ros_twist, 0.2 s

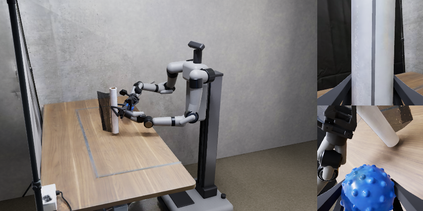R 497 -116 130, 47 83 -31, 54 -54 -64, 55. L 638 11 201, 76 -51 41, -56 -83 1, 45. Base. Camera 1031 1794 865, -35 -87 -34, -93 37 0

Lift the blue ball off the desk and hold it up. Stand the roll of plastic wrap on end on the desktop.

right_twist: {linear: {x: -0.009, y: -0.025, z: -0.004}, angular: {x: 0.11, y: 0.01, z: -0.05}}
right_gripper: {position: 0.047}
left_twist: {linear: {x: -0.003, y: -0.005, z: -0.043}, angular: {x: -0.01, y: -0.01, z: -0.01}}
left_gripper: {position: 0.000}
cmd_vel: {linear: {x: 0.000, y: 0.000}, angular: {z: 0.00}}
